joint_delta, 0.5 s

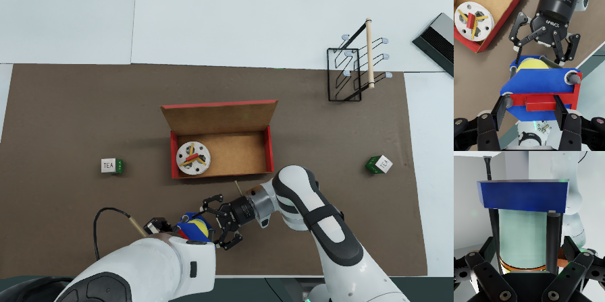R joints 53 14 -27 -130 96 84 38, 324 72 211, -44 90 3, -90 -44 0, 87. L joints 10 -29 -43 -113 -23 91 21, 331 96 338, -5 -5 -100, -72 -70 7, 65. Camera 458 11 882, 15 -2 -99, 1 -100 2

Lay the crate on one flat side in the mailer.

R513494509496517528491501 L500500500500500500500460
